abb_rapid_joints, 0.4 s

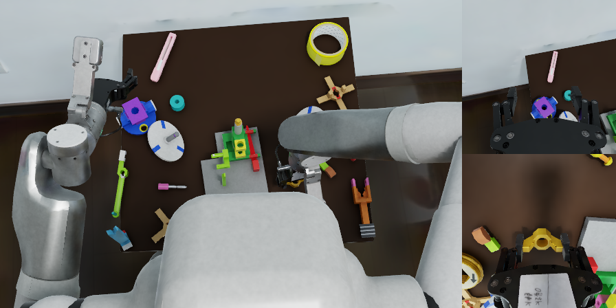R joints 73 26 -127 -86 -37 -24 42, 312 -131 48, -6 -1 -100, -21 98 0, 47. L joints 7 21 3 -125 -28 61 10, 463 238 305, 80 -8 -59, -12 -99 -2, 70. Camera 10 23 1291, 28 -1 -96, -3 -100 0
T_ROB_R: MoveAbsJ [72.9,26.3,-126.5,-85.6,-37.0,-23.9,42.1], vmax, fine, tool0;
T_ROB_R: g_MoveTo 47.3;
T_ROB_L: MoveAbsJ [6.7,20.7,2.6,-124.9,-28.3,61.1,10.0], vmax, fine, tool0;
T_ROB_L: g_MoveTo 69.8;

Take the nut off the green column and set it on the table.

T_ROB_R: MoveAbsJ [72.0,25.4,-126.7,-83.4,-37.6,-25.1,40.8], vmax, fine, tool0;
T_ROB_R: g_MoveTo 34.3;
